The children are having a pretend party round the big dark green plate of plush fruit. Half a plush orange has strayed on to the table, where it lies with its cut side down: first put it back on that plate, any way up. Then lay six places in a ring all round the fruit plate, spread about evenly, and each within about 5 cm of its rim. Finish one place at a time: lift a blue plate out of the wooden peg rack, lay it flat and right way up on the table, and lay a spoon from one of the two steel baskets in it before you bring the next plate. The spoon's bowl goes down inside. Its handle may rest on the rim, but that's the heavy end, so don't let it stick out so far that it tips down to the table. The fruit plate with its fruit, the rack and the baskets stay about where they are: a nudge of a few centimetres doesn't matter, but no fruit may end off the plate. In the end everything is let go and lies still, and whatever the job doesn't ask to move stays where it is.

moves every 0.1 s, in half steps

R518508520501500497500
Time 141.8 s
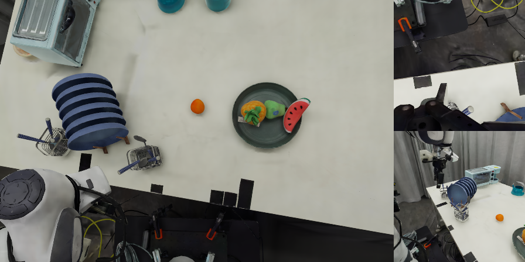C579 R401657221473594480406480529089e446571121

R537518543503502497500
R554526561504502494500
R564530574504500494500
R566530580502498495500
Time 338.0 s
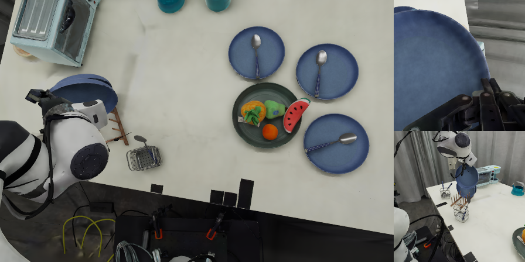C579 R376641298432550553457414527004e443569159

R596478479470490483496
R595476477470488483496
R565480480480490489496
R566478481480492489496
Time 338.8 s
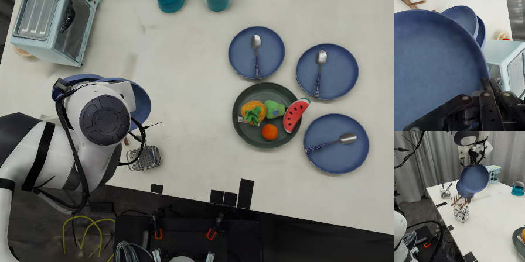C579 R401638294438571534442430541004e450568156

R572494481481490487496
R582500477477490484496
R567498483482492488496
R567506483482492488496
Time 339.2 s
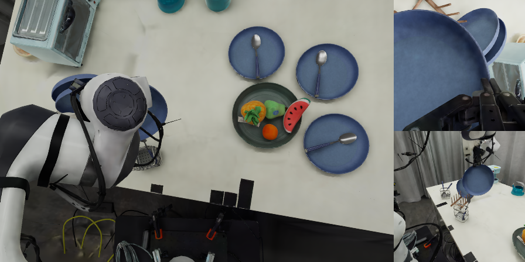C579 R413639291442577525436437545004e451568156

R567516479482492488496
R576524475480492485496
R559518480484494489496
R559522476486494489496
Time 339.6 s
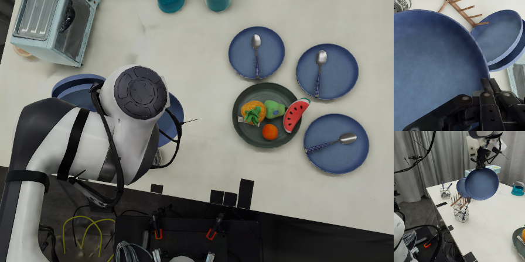C579 R423643287446582518432445548004e452569157

R561528470487492490496
R569536463486492489496
R554528469490492491496
R554534465490490493496
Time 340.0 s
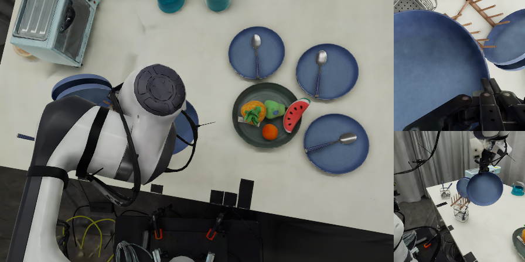C579 R432648283450586512429451551004e452569158

R553542457492490493496
R560552449490488493496
R546542455493490494496
R548542455494490496496
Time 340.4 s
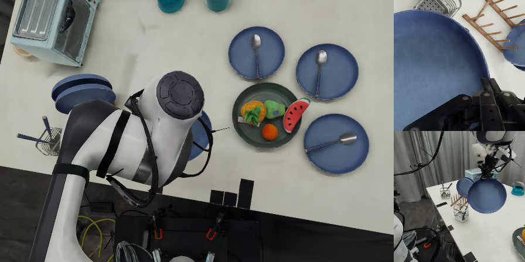C579 R441655279453588508427456552004e453569158

R550544451491490495496
R559550445490488493496
R548538455491490495496
R549540454491488495496
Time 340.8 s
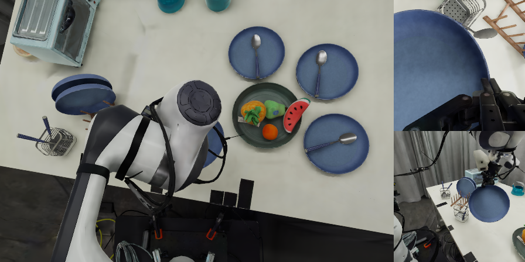C579 R449662273455589504425460552004e454569158

R553542452490488493496
R560548447488488492496
R548538456490488493496
R550538456489488494496
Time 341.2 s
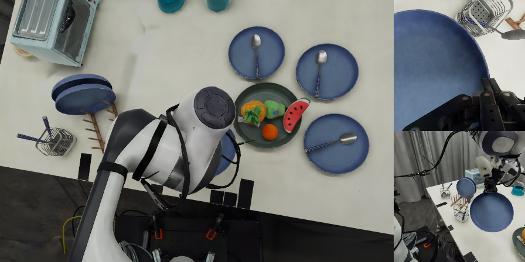C579 R457668268459591498422466552004e454569159

R554540454488488492496
R562546448484488489496
R548538456488488492496
R550538456486488493496
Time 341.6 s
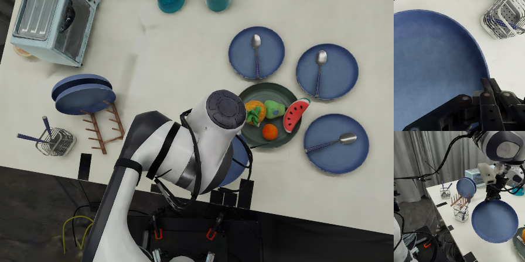C579 R465675262464593492419473552004e454570161

R556540453483486492496
R565544449482486488496
R552534459485488491496
R555536460483488492496
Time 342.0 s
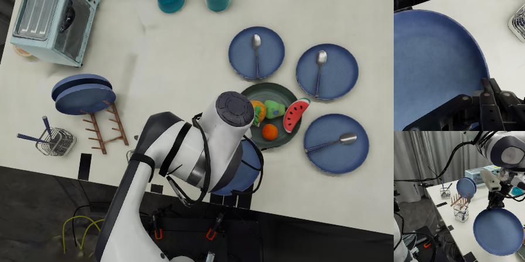C579 R474681257470594484416482552004e454570165

R559536456483486490496
R568540452479486487496
R555530462483488490496
R558530463480486489496
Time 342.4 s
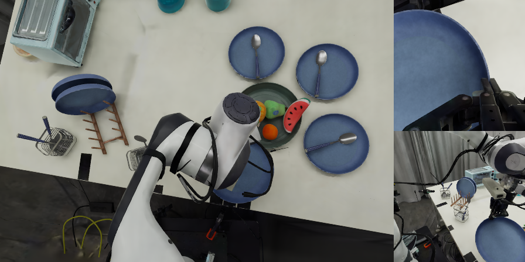C579 R482688251476594475414491550004e453572169

R563532461479486487496
R573536458476484486496
R560526467480488489496
R564526467478488490496
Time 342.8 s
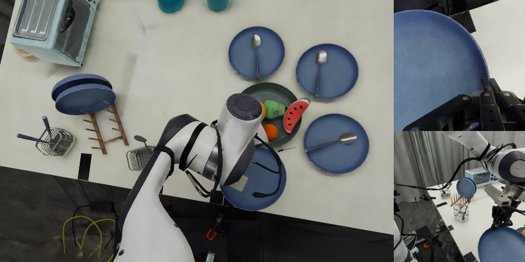C579 R491694245484593466412502547004e453574174

R569528467477486488496
R577532461474484485496
R563524470478488490496
R559532471478488490496
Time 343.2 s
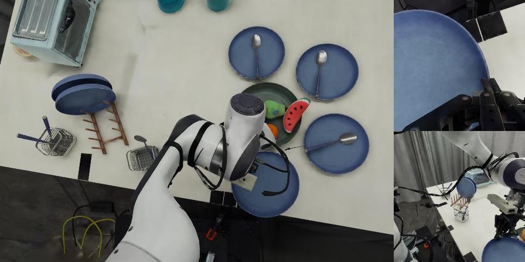C579 R500700240492590457411513543004e452577181

R562540472478488490496
R567546472479486487496
R559564480483488490496
R550574489485490491496
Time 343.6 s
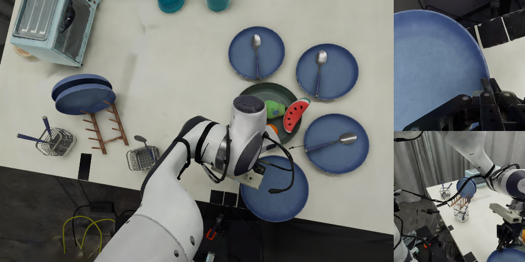C579 R507708235499586449410522539004e452581188

R536562497489490494496
R524558505492492497496
R514552511496492502496
R508546514497494503496
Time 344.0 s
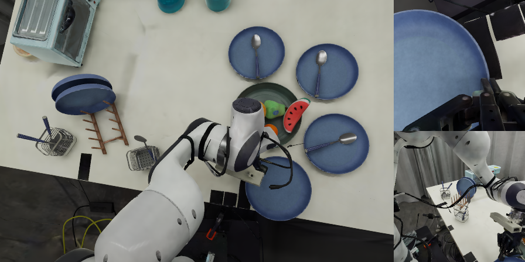C579 R511717234503584446411527536004e451586196

R504536514498496505496
R502532514500498504496
R502526514501498506496
R501524513501498506496
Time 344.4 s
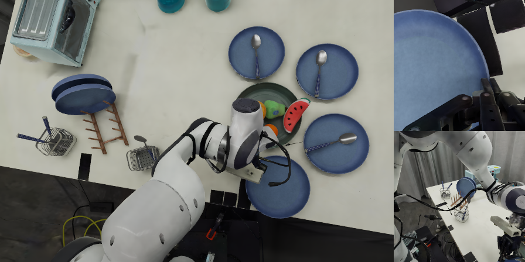C579 R511722235504584445411527536004e451589199

R500522511501498506496
R499520512501496506496
R499520512501496506496
R499518512501496506496
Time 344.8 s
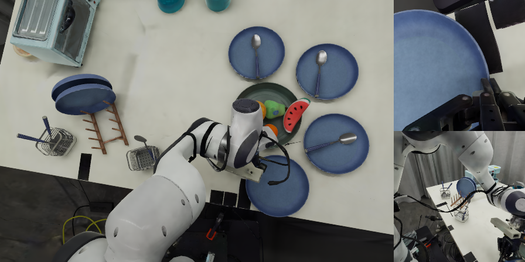C579 R511725235504584445410527535004e451591201

R498512510501498506496
R500508509501498506496
R500504509501498506496
R500502509501498506496
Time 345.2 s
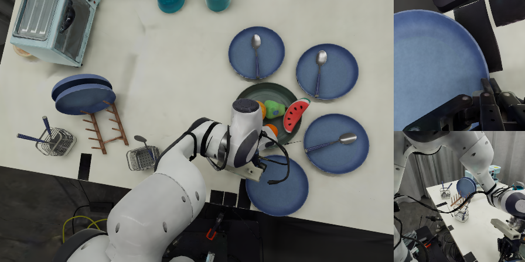C579 R511726236504583445410527535004e451592202

R497502508501498506496
R497502508501498506496
R498502505
hold
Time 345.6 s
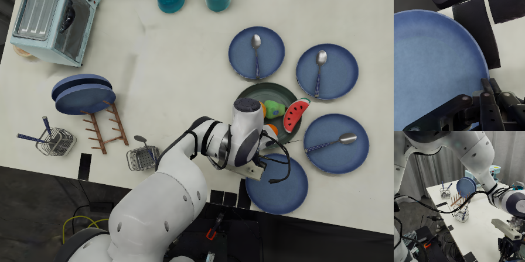C579 R511727237503584446410525535004e452592202

hold
R497498499
R497496497
R497496497
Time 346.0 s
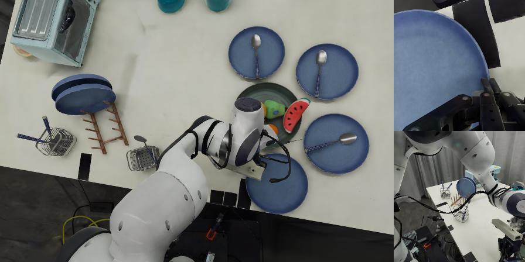C579 R511727237502584445409525534004e452592202

R498496496
R499498498
hold
hold
hold
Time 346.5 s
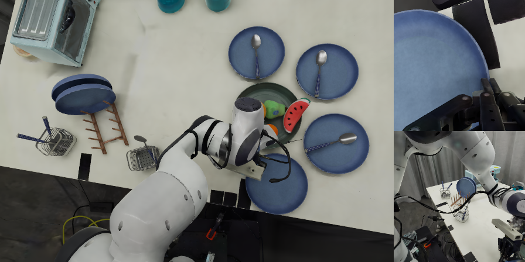C579 R511727237502584445409525534004e452592202

R500498500502500499519
R500498500502500499519
R500498500502500499517
R500498500500500500507
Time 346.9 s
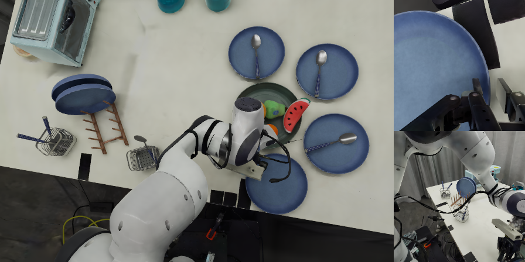C579 R511726237502584445409525534023e452592202

hold
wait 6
R499474513
R498450529
R482420548504498500540
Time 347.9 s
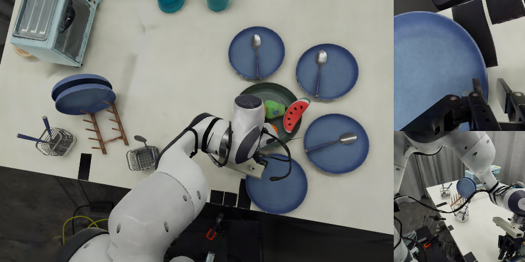C579 R511723239501584445409524535025e452591201

R466398561506496499540
R443408549508494499540
R426426535510492498540
R415446521512492497534
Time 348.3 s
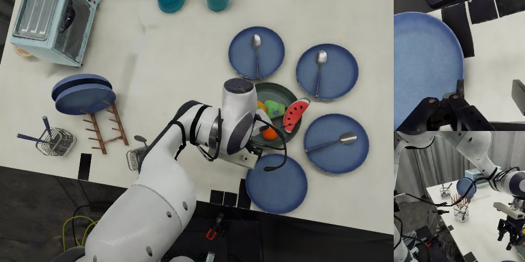C579 R503710248502587450408521533061e450586195

R408460506512492497525
R404468497512492497515
R404470495514492498505
R433482493512494497500
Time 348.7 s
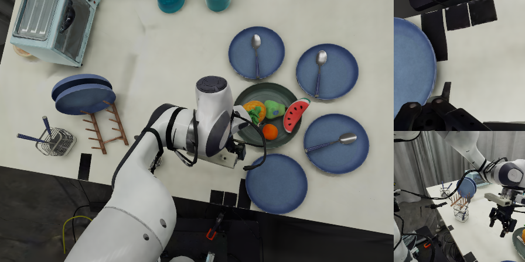C579 R489704250503589454406519530081e447580188

R435482496514494498500
R431482498514494498500
R420478503516492497500
R436484500514494496500
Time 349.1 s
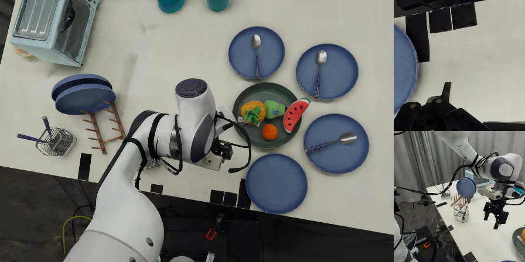C579 R479700251503591459405516527081e447576181

R432482500514494496500
R428480501515494495500
R418476504516494497500
R437484502514496496500
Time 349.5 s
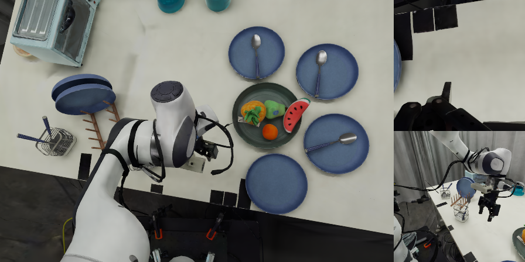C579 R469696253504593464404514525081e447574175

R435482501514496496500
R431480502514494496500
R420478503516494497500
R437484502514496496500
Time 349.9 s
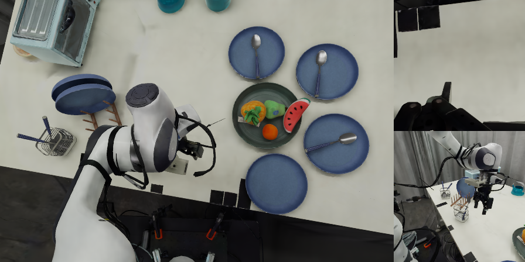C579 R458692254505595468403513523081e446572170

R435482503514494496500
R432482504514494498500
R420478507516494497500
R438486504514496496500
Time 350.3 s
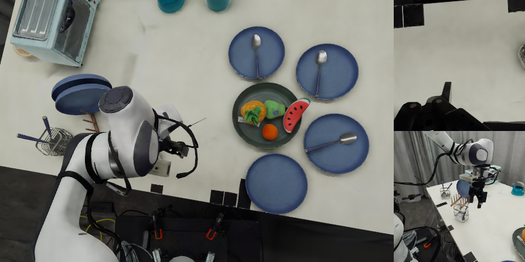C579 R448687255506596473403511520081e446570165

R434486505514494498500
R431486507517492499500
R421482509519492498500
R439488505516494497500
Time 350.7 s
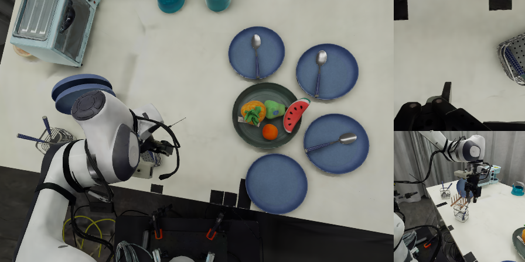C579 R437684257506598479402509517081e446569162

R439488505516494497500
R444490507517494499500
R445492509517494499500
R449494508517494499500
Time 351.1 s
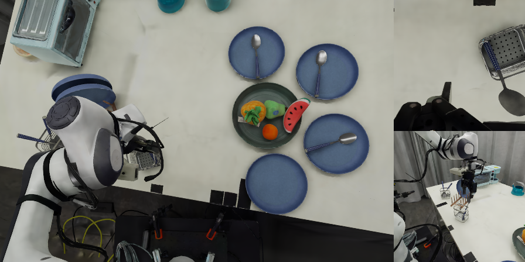C579 R429681259506599486401508514081e446569159

R457496506514494498500
R464500503514496498500
R470502502512498497500
R477502502510498498500
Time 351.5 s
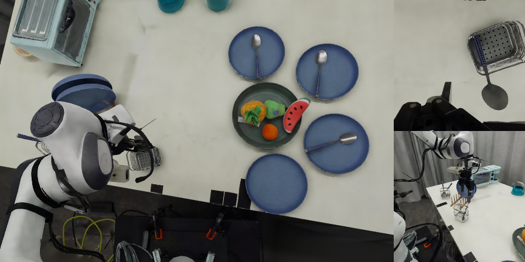C579 R423679260506599490401507511081e446569158

R477504502510498498500
R479504503510498498500
R477504502510498498500
R480504500510498498500
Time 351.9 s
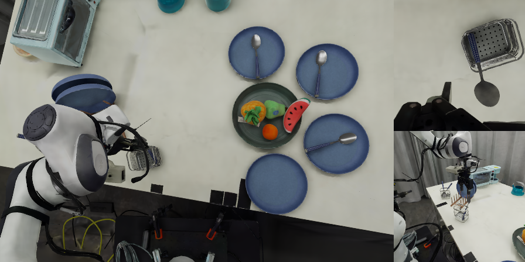C579 R421678261506600493401507510081e446569157

R484506498508498499500
R490508498506500499500
R495508498
R495510498
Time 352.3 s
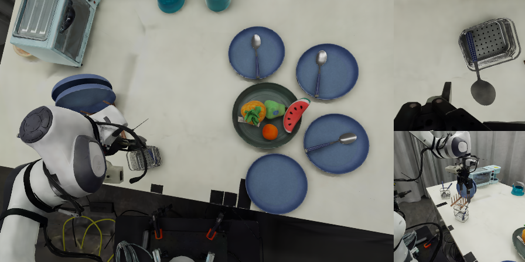C579 R420678261506600494401506509081e446568157

R495510498
R497508497
R497504497
hold
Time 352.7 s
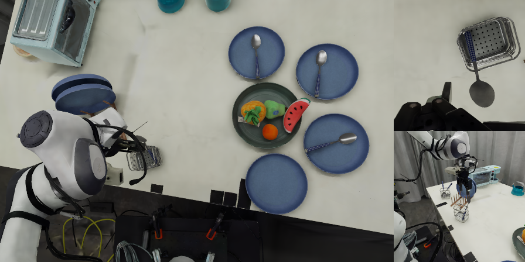C579 R419679260506600495401507510081e446568156

hold
hold
hold
hold
hold
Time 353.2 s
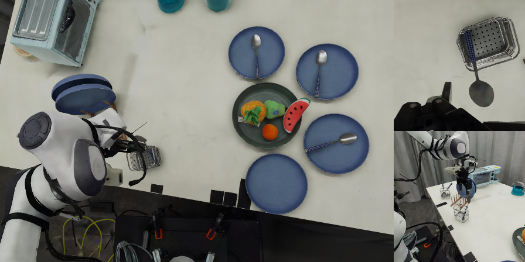C579 R419679260506600496401506510081e446568156

R499506503508500494479
R498508505517500490479
R494514505528500485483
R488516503534500483494
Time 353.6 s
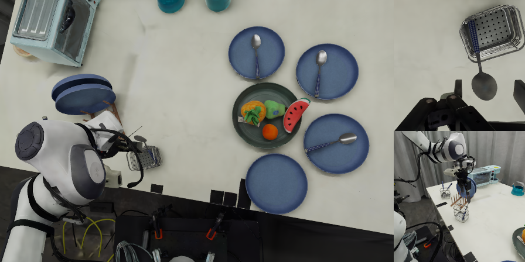C579 R419680263512599506401512511060e447568154

R487518499539500480500
R487518499541502479500
R491520500541502479500
R499520503542502481500
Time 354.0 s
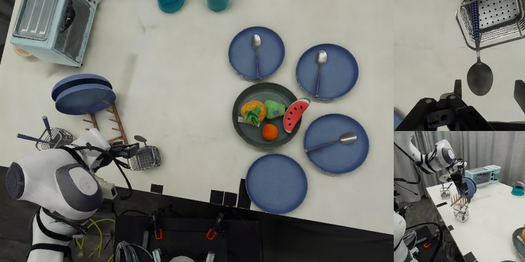C579 R417683264524593528403521515060e447568151

R511534510531502486500
R518544516520502491500
R523548522511502495500
R520548526506502495500
